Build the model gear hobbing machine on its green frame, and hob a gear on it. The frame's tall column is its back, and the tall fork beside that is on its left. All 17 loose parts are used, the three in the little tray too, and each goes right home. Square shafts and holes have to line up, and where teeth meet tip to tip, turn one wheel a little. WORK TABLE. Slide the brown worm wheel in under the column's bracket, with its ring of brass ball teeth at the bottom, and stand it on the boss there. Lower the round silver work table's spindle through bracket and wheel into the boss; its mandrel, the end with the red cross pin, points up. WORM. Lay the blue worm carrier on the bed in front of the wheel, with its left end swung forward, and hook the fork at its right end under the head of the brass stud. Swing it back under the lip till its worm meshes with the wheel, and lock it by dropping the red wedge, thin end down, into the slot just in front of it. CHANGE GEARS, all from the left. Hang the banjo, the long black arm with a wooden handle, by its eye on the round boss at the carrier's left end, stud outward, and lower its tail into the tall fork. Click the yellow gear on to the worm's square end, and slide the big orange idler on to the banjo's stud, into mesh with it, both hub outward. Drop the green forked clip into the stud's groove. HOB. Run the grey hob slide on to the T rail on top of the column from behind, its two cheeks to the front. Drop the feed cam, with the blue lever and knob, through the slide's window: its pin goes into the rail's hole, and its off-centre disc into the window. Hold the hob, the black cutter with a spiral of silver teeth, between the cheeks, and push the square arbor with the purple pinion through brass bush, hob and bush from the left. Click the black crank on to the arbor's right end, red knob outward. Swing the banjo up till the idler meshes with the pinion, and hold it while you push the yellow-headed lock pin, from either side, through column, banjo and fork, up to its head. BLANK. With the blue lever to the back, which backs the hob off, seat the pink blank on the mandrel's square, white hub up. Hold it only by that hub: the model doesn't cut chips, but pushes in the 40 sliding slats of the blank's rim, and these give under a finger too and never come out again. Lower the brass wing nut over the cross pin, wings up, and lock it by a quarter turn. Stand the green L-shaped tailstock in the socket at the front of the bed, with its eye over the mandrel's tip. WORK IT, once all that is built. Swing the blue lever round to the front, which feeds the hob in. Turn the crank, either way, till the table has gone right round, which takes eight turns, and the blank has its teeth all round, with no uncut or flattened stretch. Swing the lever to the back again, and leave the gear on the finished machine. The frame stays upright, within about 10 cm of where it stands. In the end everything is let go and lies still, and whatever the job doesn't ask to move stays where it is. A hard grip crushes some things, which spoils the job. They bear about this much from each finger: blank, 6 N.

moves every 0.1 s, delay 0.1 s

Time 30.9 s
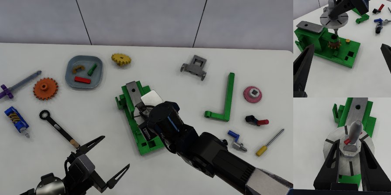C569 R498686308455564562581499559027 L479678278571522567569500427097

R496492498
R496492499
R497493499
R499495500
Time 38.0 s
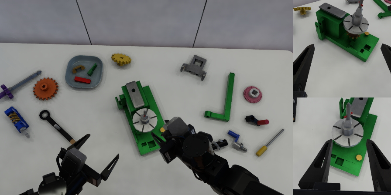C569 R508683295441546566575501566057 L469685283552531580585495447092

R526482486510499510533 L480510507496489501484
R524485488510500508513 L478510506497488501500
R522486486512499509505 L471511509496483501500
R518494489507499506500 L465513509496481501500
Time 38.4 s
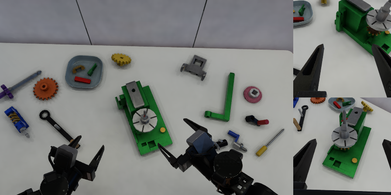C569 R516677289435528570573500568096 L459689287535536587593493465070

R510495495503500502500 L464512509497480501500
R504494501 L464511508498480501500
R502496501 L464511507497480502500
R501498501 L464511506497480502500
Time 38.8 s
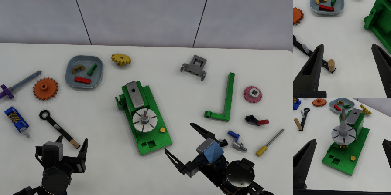C569 R519677287433524571573500569096 L445694290510540591599493492070

R501498501 L464511506498480502500
L464511506498480502500
L463512506497480502500
L463513506496480502500
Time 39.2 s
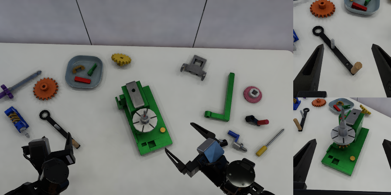C569 R520677287434524571573500568096 L431697293484542589598494520070

L463514506495479501500
L463515505495479501500
L463515504496480501500
L476510503497487501500
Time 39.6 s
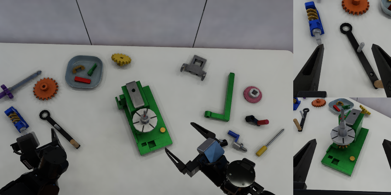C569 R520677287434524571573500568096 L417703295460547579589498546070

L480510502498490500500
L480511502498490500500
L480511501498490500500
L484510500498492500500
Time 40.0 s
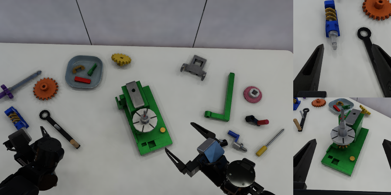C569 R520677287434524571573500568096 L409707296449548571581500559070

L489506500499495499500
L492506501500496499500
L493507501500497500500
L493508501
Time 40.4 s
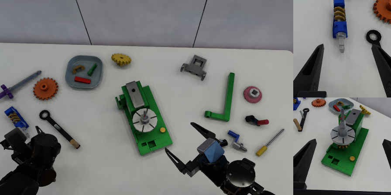C569 R520677287434524571573500568096 L405709296444549567577500564070

L494507501499498500500
L494506501
L494506501500498500500
L494506500
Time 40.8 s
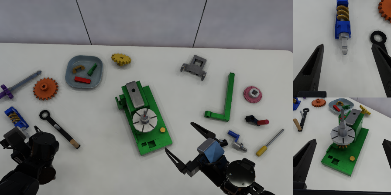C569 R520677287434524571573500568096 L403711297443550566575500566070

L497504500
L499502500
hold
hold
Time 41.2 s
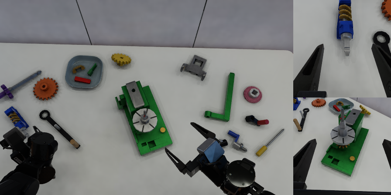C569 R520677287434524571573500568096 L402713297442550565575500566070

L493506507500499499485
L488511514499498499485
L489511510499498500491
L490510508
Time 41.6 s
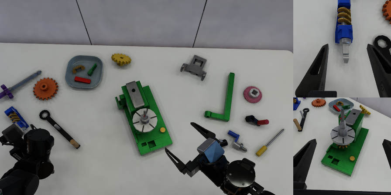C569 R520677287434524571573500568096 L400715301442550564574500567056

L490508508
L490508508
L492508506
L494506504
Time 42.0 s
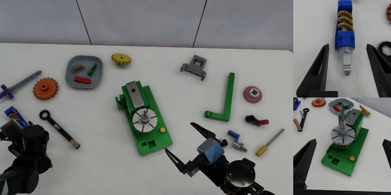C569 R520677287434524571573500568096 L396718304442550564574499567055

L495505503
L495504504
L495504504
L494505504
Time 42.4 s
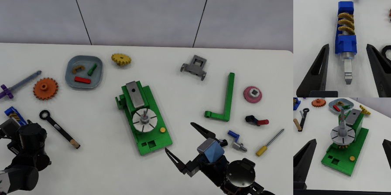C569 R520677287434524571573500568096 L394719306442550564574500567055

L495504503
L497503501499499500460
L499501500500500500460
L500500500500500500460
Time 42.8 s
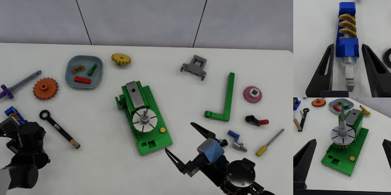C569 R520677287434524571573500568096 L393720307442550564574500567033

L500500500500500500475
L500500500500500500475
L500500500500500500475
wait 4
L500487501
L500473501
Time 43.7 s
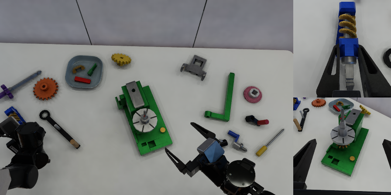C569 R520677287434524571573500568096 L393720307442551564574501567026

L511462508503504500490
L521453518508508500490
L530461521509511499490
L532470519509512499490
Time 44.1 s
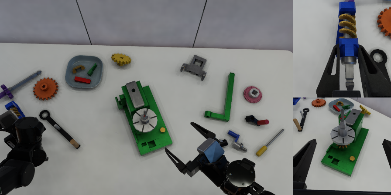C569 R520677287434524571573500568096 L398710309447551567579500562026

L533477517508513500490
L521483512506508500490
L523482511507508499490
L529480512507510499490
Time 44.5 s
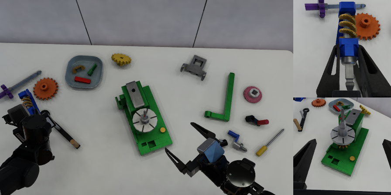C569 R520677287434524571573500568096 L409704314457547577587497550026

L536477514508513498490
L524482510507508498490
L524482507507508498490
L530481507507510499490
